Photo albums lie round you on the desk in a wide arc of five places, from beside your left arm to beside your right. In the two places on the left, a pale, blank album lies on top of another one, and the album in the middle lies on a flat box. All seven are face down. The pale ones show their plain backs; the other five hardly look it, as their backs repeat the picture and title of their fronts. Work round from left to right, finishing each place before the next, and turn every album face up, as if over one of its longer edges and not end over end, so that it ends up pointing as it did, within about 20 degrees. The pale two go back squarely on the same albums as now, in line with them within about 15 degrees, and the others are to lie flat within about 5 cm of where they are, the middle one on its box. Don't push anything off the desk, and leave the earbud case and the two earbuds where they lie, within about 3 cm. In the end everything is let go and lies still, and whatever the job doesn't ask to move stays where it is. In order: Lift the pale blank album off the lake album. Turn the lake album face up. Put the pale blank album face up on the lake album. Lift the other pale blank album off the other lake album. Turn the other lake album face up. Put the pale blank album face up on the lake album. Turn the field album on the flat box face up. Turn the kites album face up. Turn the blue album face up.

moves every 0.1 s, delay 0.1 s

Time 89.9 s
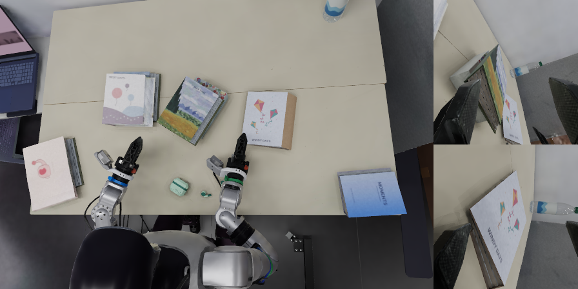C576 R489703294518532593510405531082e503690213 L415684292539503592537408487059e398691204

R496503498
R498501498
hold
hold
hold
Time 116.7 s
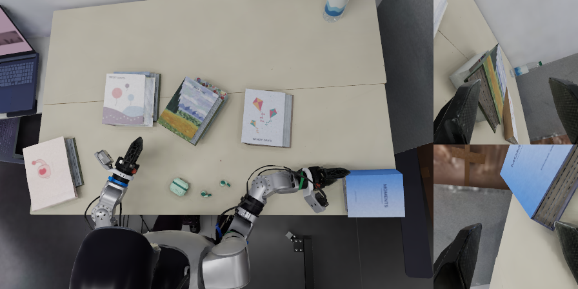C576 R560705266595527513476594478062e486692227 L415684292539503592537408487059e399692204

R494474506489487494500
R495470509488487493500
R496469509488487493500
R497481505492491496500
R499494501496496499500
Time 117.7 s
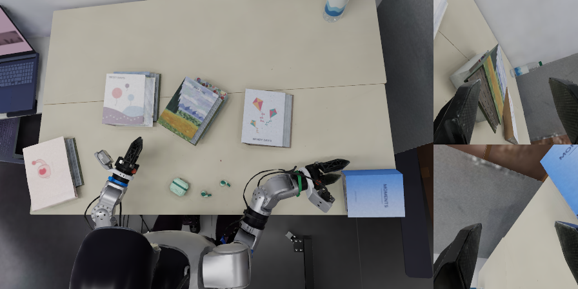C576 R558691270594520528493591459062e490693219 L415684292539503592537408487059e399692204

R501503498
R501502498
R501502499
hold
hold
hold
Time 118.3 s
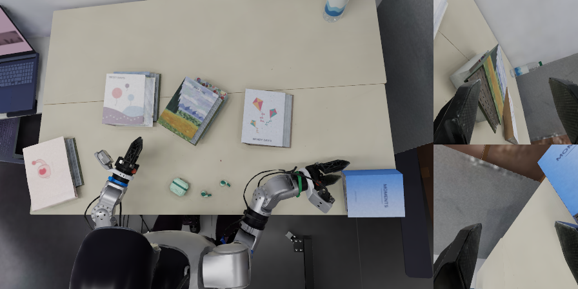C576 R558692269594521528492591458062e490693219 L415684292539503592537408487059e399692204

hold
hold
hold
hold
hold
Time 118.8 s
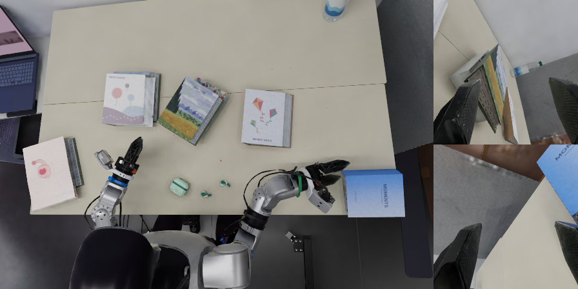C576 R558692269594521528492591458062e490693219 L415684292539503592537408487059e399692204

hold
hold
hold
hold
hold
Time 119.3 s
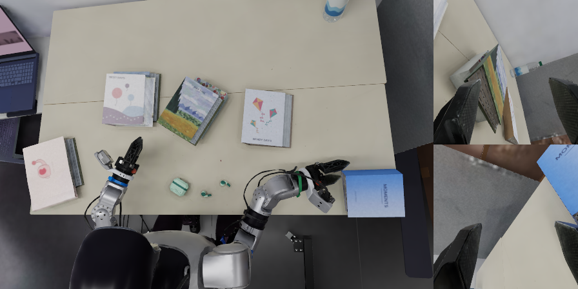C576 R558692269594521528492591459062e490693219 L415684292539503592537408487059e399692204

done
